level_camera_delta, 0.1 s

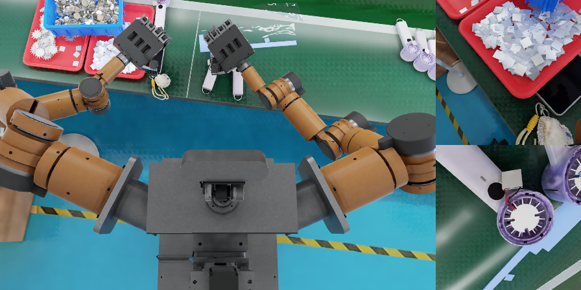R 12 1277 695, -4 94 33, 1 33 -94, 36, tips -96 -78 145, -94 -112 148, -70 -130 147, -37 -90 43, -19 -109 35. L -221 1243 649, -8 99 7, 8 -7 99, 63, tips -95 71 152, -112 136 153, -88 155 151, -37 90 42, -19 109 35. Camera 1358, 1 97 23, 100 -1 0

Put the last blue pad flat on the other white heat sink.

R500488499500500500510t500502502i492490503m492489503r500500499l500500500 L500500500500500500499t501501499i500500500m500500500r500500500l500500500
